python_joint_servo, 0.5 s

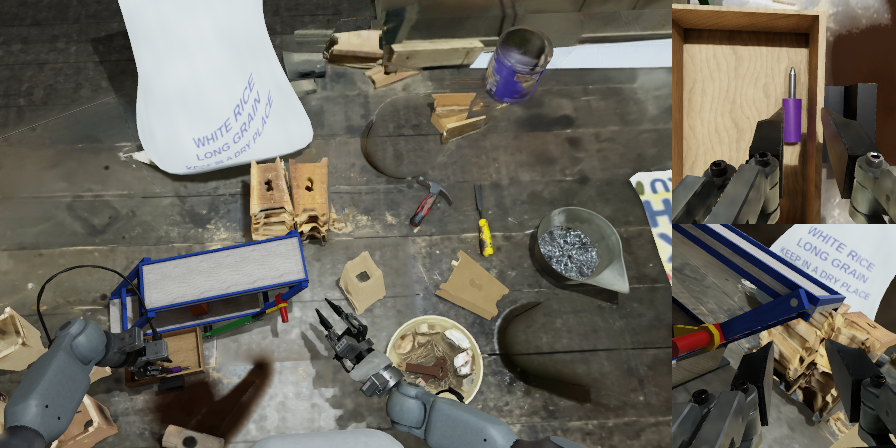R joints -52 54 -38 82 -2 18 31, 453 -5 229, 81 58 -8, 53 -67 52, 34. L joints 37 -32 28 -64 -7 -3 56, 365 387 81, 0 -38 -93, -98 -17 7, 23. Camera 68 -4 1494, 43 -3 -90, -5 -100 1
right.servo_j([-0.912, 0.944, -0.667, 1.436, -0.042, 0.318, 0.543])
right.gripper.move(0.034)
left.servo_j([0.649, -0.551, 0.481, -1.112, -0.121, -0.049, 0.977])
left.gripper.move(0.023)

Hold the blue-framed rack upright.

right.servo_j([-0.736, 0.957, -0.738, 1.224, -0.523, 0.305, 0.655])
left.servo_j([0.480, -0.703, 0.527, -0.731, -0.093, -0.289, 1.251])
left.gripper.move(0.022)
